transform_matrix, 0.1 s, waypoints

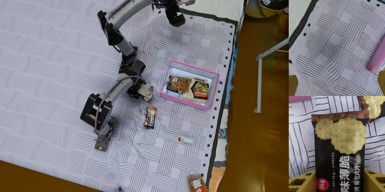R 133 42 64, 31 -11 -94, -16 -98 6, 51. L 218 407 321, 44 26 -86, 51 -86 0, 94. Camera 215 -168 1097, -5 19 -98, 96 27 0
right matrix: 0.937 -0.164 0.310 0.133 -0.138 -0.985 -0.106 0.042 0.322 0.056 -0.945 0.064; gripper: 0.051
left matrix: 0.736 0.512 0.443 0.218 0.442 -0.859 0.260 0.407 0.513 0.004 -0.858 0.321; gripper: 0.094

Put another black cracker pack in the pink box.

right matrix: 0.936 -0.162 0.314 0.141 -0.124 -0.983 -0.138 0.039 0.331 0.090 -0.939 0.164; gripper: 0.049
left matrix: 0.734 0.510 0.450 0.217 0.435 -0.860 0.265 0.407 0.522 0.001 -0.853 0.322
